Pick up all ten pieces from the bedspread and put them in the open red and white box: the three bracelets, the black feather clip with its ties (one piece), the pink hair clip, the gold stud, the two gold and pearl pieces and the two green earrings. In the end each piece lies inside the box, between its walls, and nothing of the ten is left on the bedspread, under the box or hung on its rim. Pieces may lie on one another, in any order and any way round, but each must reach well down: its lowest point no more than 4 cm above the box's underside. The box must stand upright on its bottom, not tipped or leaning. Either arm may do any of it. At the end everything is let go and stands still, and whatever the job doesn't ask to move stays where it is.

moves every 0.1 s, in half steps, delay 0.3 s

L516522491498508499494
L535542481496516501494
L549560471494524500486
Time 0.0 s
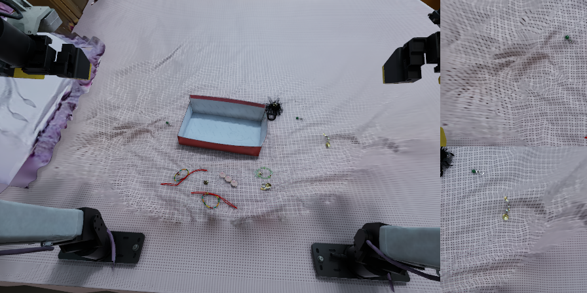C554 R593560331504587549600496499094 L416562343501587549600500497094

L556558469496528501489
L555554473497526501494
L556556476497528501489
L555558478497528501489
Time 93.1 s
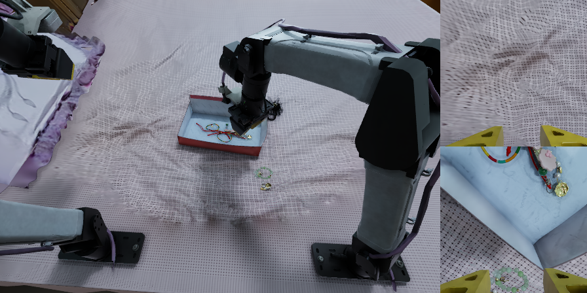C554 R518609342497600504577499563032 L416562342502587548600500497022

R508492460523542513500
R512498455521544512506
R513504454524548511506
R513506460522542510500
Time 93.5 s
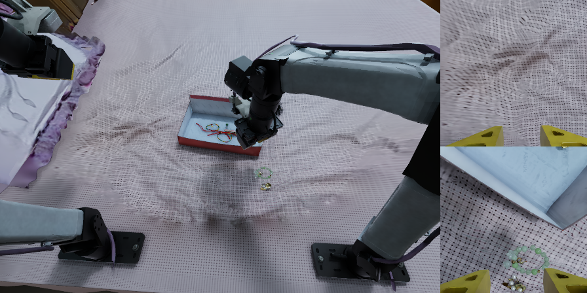C554 R521611331497600509588498548032 L416562342502587548600500497022

R514508456522544510500
R516514457526550511500
R516512463522544510500
R515516465522544510506
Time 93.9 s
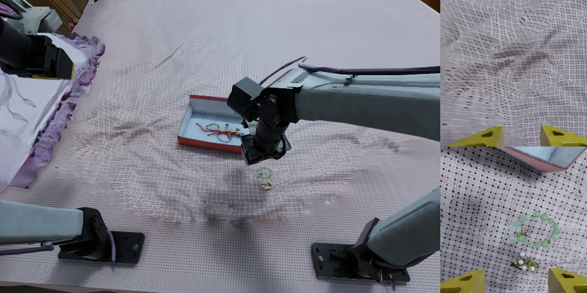C554 R524614321499599515595496532038 L416562342502587548600500497022

R511514476522542510506
R513518475523540508500
R510514478519534507500
R509510488518532509500
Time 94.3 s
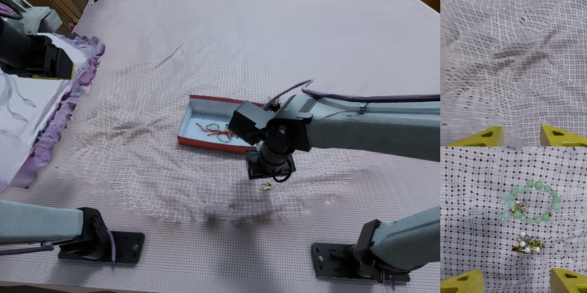C554 R527618313502598521599495514042 L416562342502587548600500497022

R506508494518528509500
R506508496516524508500
R505506498516520508500
R504504499514518507500
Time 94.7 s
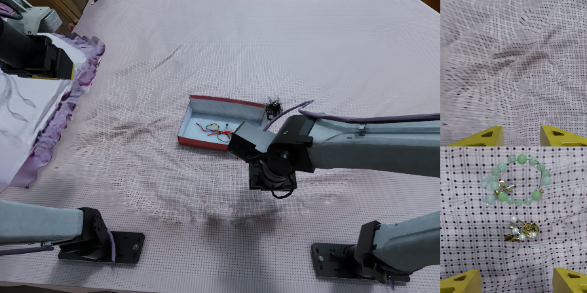C554 R529622307506597524600494500043 L416562342502587548600500497022

R504504499515516505500
R503504497515514505500
R505504498513512505500
R506502502511510506500
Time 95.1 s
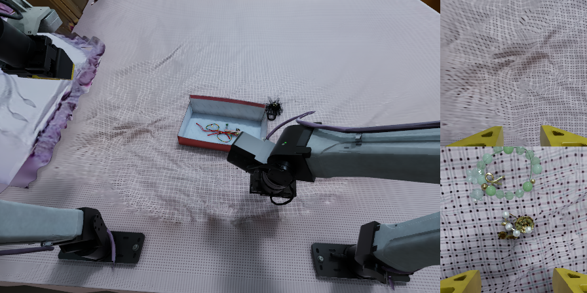C554 R529624306508596526600494492043 L416562342502587548600500497022

R504498506511508506500
R504496508511506506500
R504494508511504504500
R504494506509504503500
